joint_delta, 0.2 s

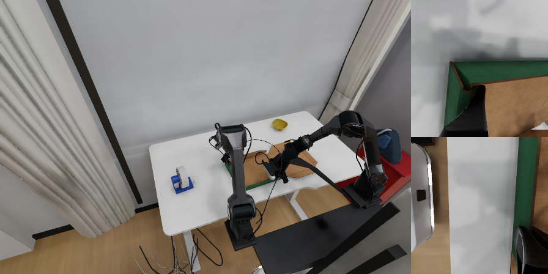R joints 53 121 -63 1 25 -40, 206 15 40, 5 15 -99, 100 6 6, 2. L joints -9 126 -72 -40 42 8, 380 151 55, 2 -46 -89, 26 -85 45, 77. Camera -323 530 961, 70 -20 -69, -28 -96 -1

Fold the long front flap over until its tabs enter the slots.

R498506505505505507498 L500546421582605650491
